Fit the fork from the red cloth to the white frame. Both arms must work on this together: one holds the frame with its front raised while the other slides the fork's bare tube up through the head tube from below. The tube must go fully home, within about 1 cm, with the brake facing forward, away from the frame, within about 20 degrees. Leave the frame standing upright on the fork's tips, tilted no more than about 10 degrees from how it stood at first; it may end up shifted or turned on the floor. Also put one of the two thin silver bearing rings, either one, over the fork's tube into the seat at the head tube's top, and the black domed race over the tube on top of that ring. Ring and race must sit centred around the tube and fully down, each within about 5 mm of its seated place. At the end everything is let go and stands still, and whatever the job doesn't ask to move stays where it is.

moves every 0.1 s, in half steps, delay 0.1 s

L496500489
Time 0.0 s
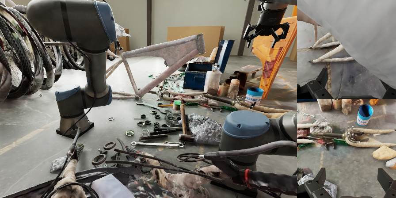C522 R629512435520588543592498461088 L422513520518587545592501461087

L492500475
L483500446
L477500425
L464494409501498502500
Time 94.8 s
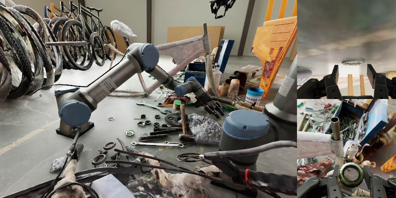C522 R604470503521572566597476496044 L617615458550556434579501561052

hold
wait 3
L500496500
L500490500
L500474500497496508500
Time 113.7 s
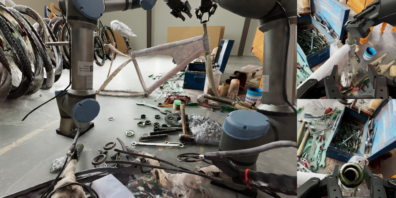C522 R596473542522574564597476495044 L564471522574559532553480417054

hold
R500504500498498501490
R499508498
R499512498
R499512498
R501508497
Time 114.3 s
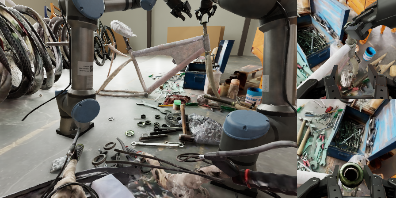C522 R595475542521575563597476496044 L564471522574559533553480417054

R503508497
R505512496
R505514496
R505516496
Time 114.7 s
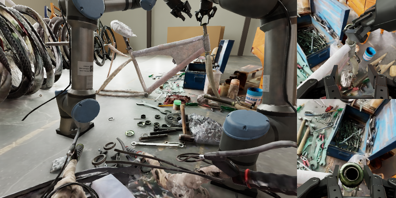C522 R596477542521575563597476496044 L564471522574559533553480417054

R505516496
R505516496
R505516496
R505516496
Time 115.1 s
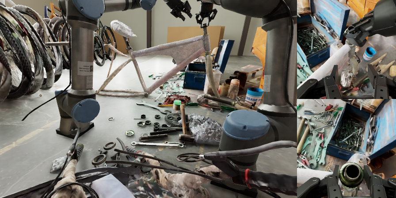C522 R597481542521575563597476496044 L564471522574559533553480417054

R505518496
R505518496
R505516496
R505516496
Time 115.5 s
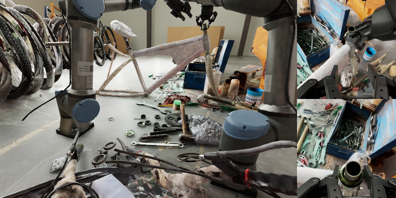C522 R598484541521575563597476496044 L564471522574559533553480417054

R505516496
R505518496
R505518496
R505518496
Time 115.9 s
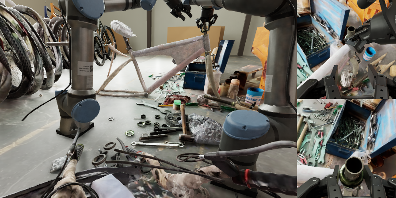C522 R598488541521575563597476496044 L564471522574559533553480417054

R505516496
R503512497
R503508497
R501504497
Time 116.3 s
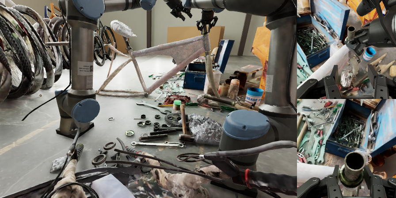C522 R599491541521575563597476496044 L564471522574559533553480417054

hold
hold
hold
hold
R501500497500500500519
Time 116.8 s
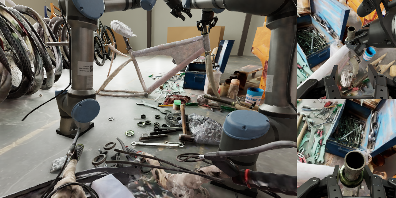C522 R599491541521575563597476496044 L564471522574559533553480417054

R499500498500500500519
R499500498500500500519
R500498500500500500512
hold
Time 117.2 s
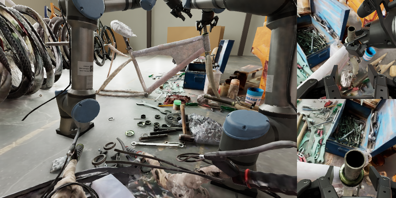C522 R599492540521575563597476496063 L564471522574559533553480417054

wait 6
R496490491
R493478483
R487452456
R482430438
R480422411
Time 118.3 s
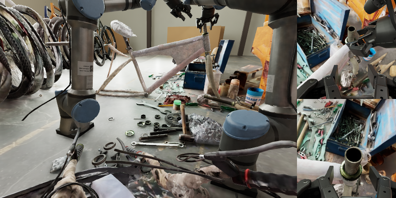C522 R598486536521575563597476496063 L564471522574559533553480417054

R483426401
R489442401
R493456410
R497474437
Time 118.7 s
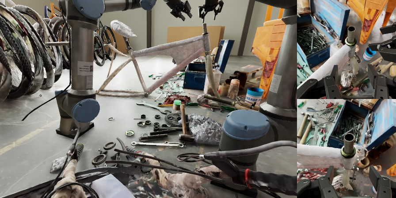C522 R595473519521575563597477496063 L564471522574559533553480417054

R499484458
R500494483
R499500492
hold
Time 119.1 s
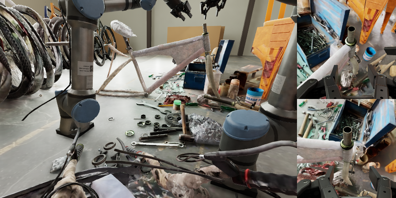C522 R595470512521575563597477496063 L564471522574559533553480417054

hold
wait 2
L490516495499498503460
L481530490498498507460
L458568480500494517460
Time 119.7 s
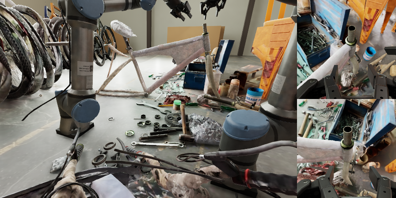C522 R595471512521575563597476496063 L563472522573560533553480418046

L444592472501492523461
L430618465501490530476
L429620466499490530486
L433628470498488527500
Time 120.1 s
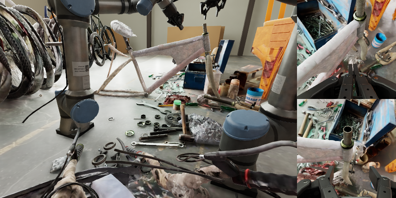C522 R595471512521575563597476496063 L553489517562570536560488421001

L437632475496486523500
L444636483496482519500
L446636489496482517500
L453638495495480515500
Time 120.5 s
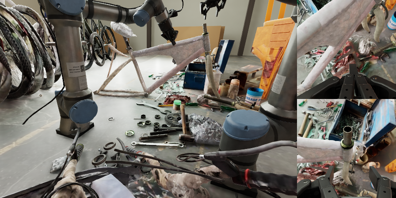C522 R595471512521575563597476496063 L542513512548578540568496427000

L456640498492480512500
L460642503493480509500
L461646504492478507500
L464644507492478507500
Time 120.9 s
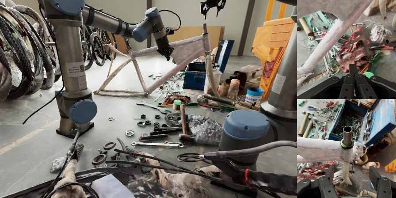C522 R595471512521575563597476496063 L534537512537583542577498436000

L467644509490478508500
L469640510492482507500
L470638512494482507500
L475630514495484504500
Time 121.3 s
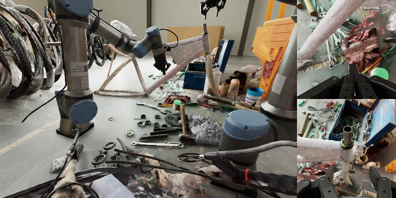C522 R595471512521575563597476496063 L528563514528586542584499446000

L480628514495486504500
L485622517495490504500
L490620519497492503500
L496612523
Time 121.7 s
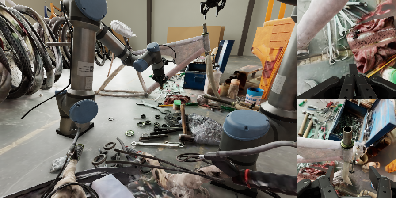C522 R595471512521575563597476496063 L525585516523588542588500453000

L500608522
L501590519
L500578517
L500552511
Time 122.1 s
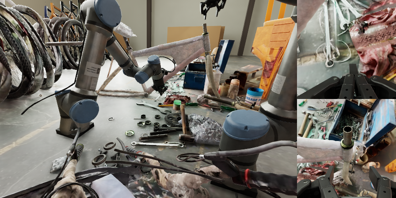C522 R595471512521575563597476496063 L525602520522588542589500454000

L498538507
L499518503
L498510501
L497504499
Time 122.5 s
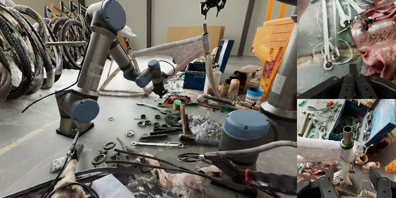C522 R595471512521575563597476496063 L525608521522588542589500454000

L497504499
L497504499
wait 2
L501510502
L503516503
L505522502
L506520504
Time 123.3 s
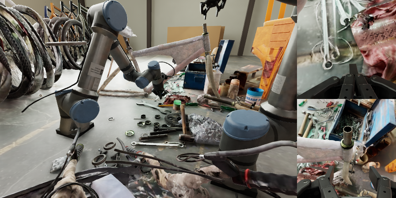C522 R595471512521575563597476496063 L525610522521588542589500454000

L506520504
L506518504
L508518503
L510518503498502501500
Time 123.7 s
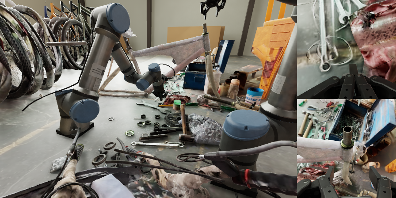C522 R595471512521575563597476496063 L526613522522588542589500454000

L515512501
L519506499
L523502498
L523502499
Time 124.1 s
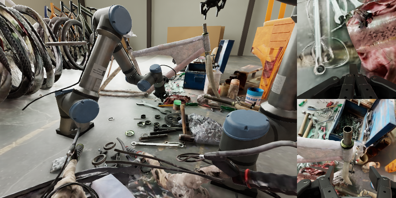C522 R595471512521575563597476496063 L529615522522589541589500454000

L522500500
L522500500
L522500500
L522502500
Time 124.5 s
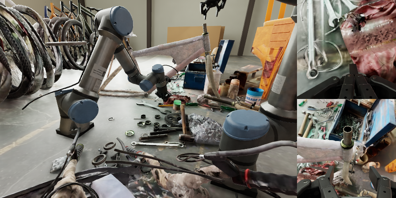C522 R595471512521575563597476496063 L533615522522589541589500454000

L520500501
L522500500
L522500502
L522502502
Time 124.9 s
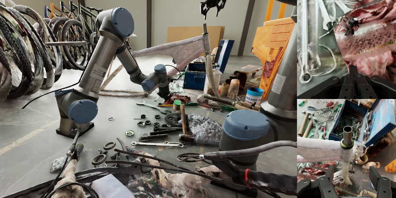C522 R595471512521575563597476496063 L536615522522589541589500454000

L522500500
L522500500
L522500500
L522502500
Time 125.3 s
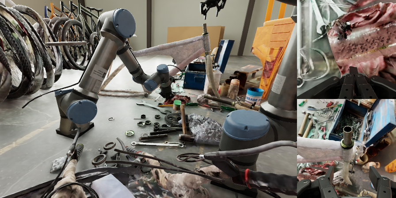C522 R595471512521575563597476496063 L540615523522589541589500454000

L514500499
L506500500
hold
hold
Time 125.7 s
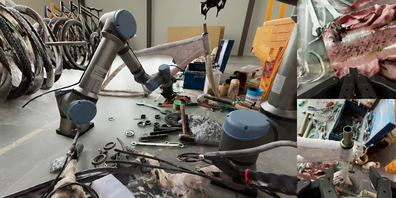C522 R595471512521575563597476496063 L542616523522589541589500454000

L485500499
L470500499
L447498497502498499500
L437496497
L439498498
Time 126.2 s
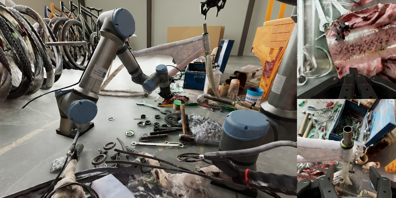C522 R595471512521575563597476496063 L536616522522588541589500454000

L448502499
L472502500
L485502499
hold
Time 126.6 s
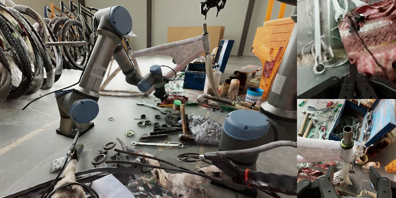C522 R595471512521575563597476496063 L528616522521588542589500455000

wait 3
L506500500
L513500501
L520500501
L522502500
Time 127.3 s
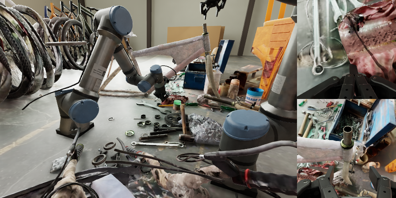C522 R595471512521575563597476496063 L529616522522588542589500454000

L522502500
L522502500
L520502501
L522502500
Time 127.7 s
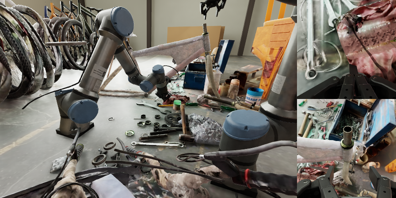C522 R595471512521575563597476496063 L533616522522588542589500454000

L522502500
L522502500
L520502501
L520502501
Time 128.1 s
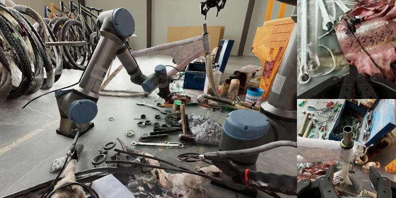C522 R595471512521575563597476496063 L537616523522588542589500454000

L522502500
L522502500
L522502500
L519502499
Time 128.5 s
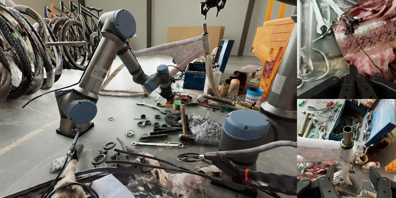C522 R595471512521575563597476496063 L540616523522588542589500454000

L513502499
L506504500
hold
hold
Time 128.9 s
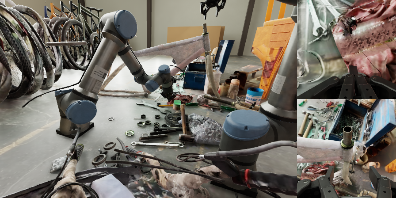C522 R595471512521575563597476496063 L542616523522588542589500454000

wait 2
L508500499
L514500499
L518500497
L518502497
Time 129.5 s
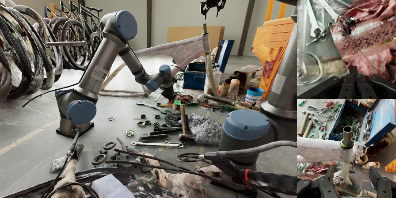C522 R595471512521575563597476496063 L544616523522588542589500454000

L519502499
L521502498
L513502499
L506502498
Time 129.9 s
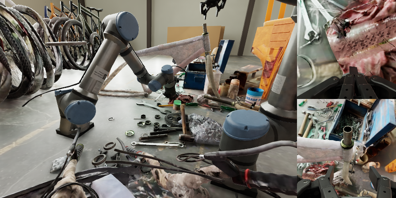C522 R595471512521575563597476496063 L547616523522588542589500454000

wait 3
L508500499
L514500499
L515500501
L515502501
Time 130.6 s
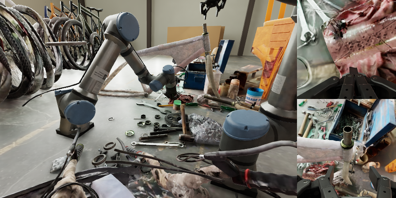C522 R595471512521575563597476496063 L549616522521588542589500454000

L517500500
L514500499
L506500500
hold
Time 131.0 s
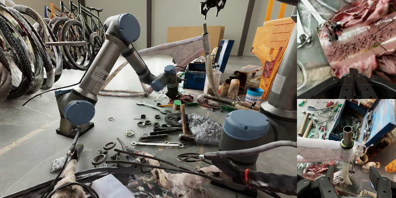C522 R595471512521575563597476496063 L552616522521588542589500454000

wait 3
L500490500
L498480501
L495452498
L493428498
L477406485
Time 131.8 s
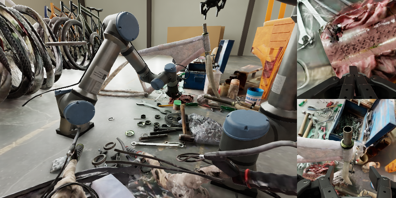C522 R595471512521575563597476496063 L551612522521589541589500454000

L462398474
L446390461502500499540
L444390460502500499540
L444388460502500499540
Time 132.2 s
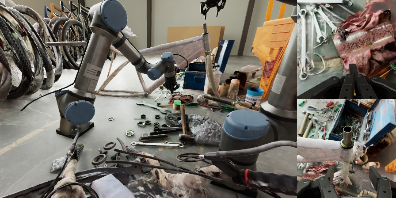C522 R595471512521575563597476496063 L544594517521588542589500454006

L448386460500500500540
L451384463500500500528
L456386465500500500515
L465400471
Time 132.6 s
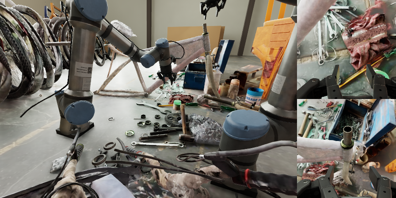C522 R595471512521575563597476496063 L535574510521588542589500454051

L471416475
L481442484
L487460490
L497480497
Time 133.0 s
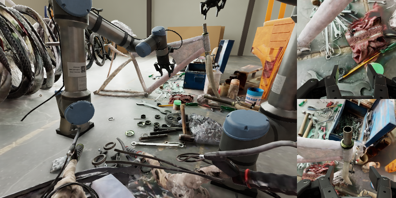C522 R595471512521575563597476496063 L530561506521588542589500454052

L497488499
L500494500
L498496501
hold
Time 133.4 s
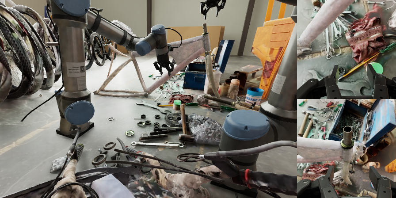C522 R595471512521575563597476496063 L530559505521588542589500454052

hold
hold
hold
hold
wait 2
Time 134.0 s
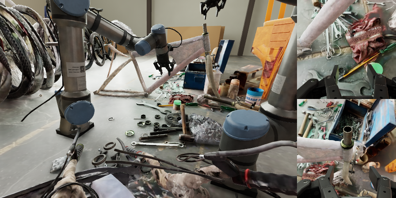C522 R595471512521575563597476496063 L530559506521588542589500454052

hold
hold
hold
hold
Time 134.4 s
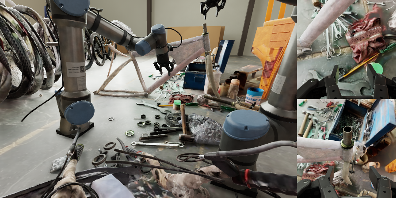C522 R595471512521575563597476496063 L530559506521588542589500454052

hold
hold
hold
hold
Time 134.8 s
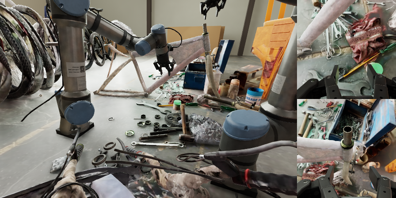C522 R595471512521575563597476496063 L530559506521588542589500454052

done
